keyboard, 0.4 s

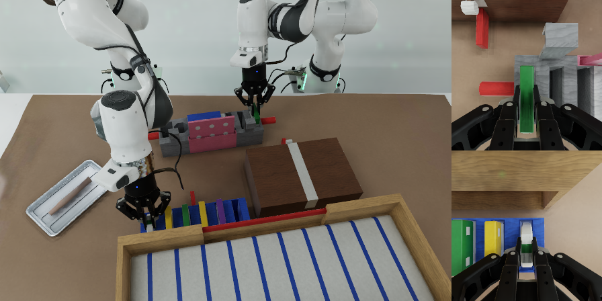R -194 759 341, 6 93 -37, -99 0 -17, 17. L 99 753 734, 8 92 -37, -98 1 -18, 17. Camera 860, 0 80 60, 100 0 0

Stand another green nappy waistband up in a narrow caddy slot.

R> r40 w2 x16 L> a1 r1 z11
